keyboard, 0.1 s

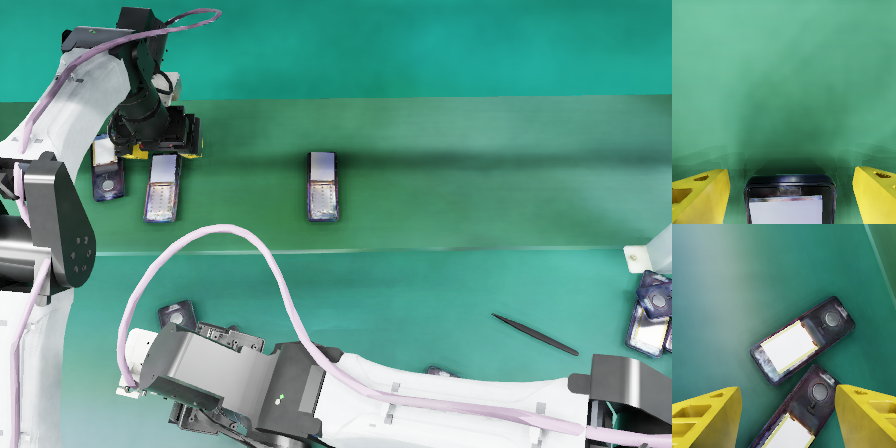R -159 657 147, -54 78 30, 24 -21 95, 50. L -261 747 503, 0 99 11, 100 0 2, 64. Camera 763, 0 89 45, 100 0 0

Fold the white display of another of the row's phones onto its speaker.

L> r20 s3
